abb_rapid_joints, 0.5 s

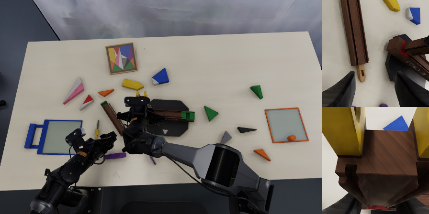R joints 68 121 -90 -51 59 98, 316 69 129, 71 -7 -70, -9 -100 1, 34. L joints -12 50 -10 -48 14 -2, 206 196 128, 65 -33 -69, 24 -77 59, 42. Camera 7 6 907, 37 0 -93, -3 -100 -1
T_ROB_R: MoveAbsJ [68.2,121.1,-90.0,-50.8,58.6,97.9], vmax, fine, tool0;
T_ROB_R: g_MoveTo 33.9;
T_ROB_L: MoveAbsJ [-12.5,49.8,-10.4,-47.9,14.1,-2.2], vmax, fine, tool0;
T_ROB_L: g_MoveTo 41.9;

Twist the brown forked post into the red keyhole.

T_ROB_R: MoveAbsJ [67.8,121.5,-89.3,-50.3,57.3,97.7], vmax, fine, tool0;
T_ROB_R: g_MoveTo 0.0;
T_ROB_L: g_MoveTo 42.5;
